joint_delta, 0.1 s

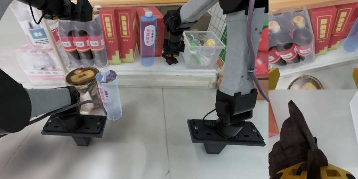R joints 20 112 72 -23 15 26, 440 -137 41, 50 -9 -86, -17 -98 0, 10. L joints 14 41 58 -50 23 14, 235 246 295, 85 -18 -50, -21 -98 0, 93. Camera -264 5 410, 74 8 -67, 8 -100 -4

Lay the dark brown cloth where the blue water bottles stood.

R499504497504505503490 L500500500500500500501
